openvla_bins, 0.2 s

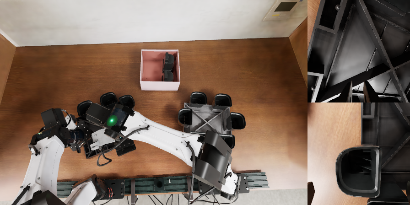R -129 142 657, -13 43 89, -39 -85 35, 95. L -278 138 725, 15 11 98, 67 -74 -2, 13. Camera 794, -1 -37 -93

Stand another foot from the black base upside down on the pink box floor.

128 128 129 128 128 128 254 128 128 128 128 128 128 34
